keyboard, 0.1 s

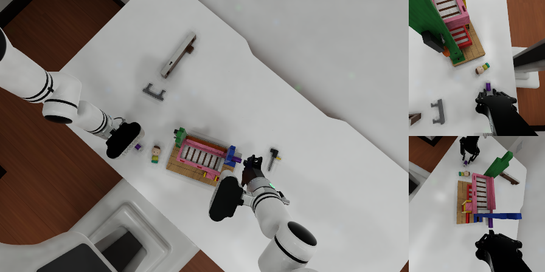R 113 717 19, -4 91 42, 30 -39 87, 0. L -223 825 85, 14 98 -13, -65 0 -76, 27. Camera 843, 0 99 13, 100 0 0

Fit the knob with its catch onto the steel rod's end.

L> d2 s1 e1 x4
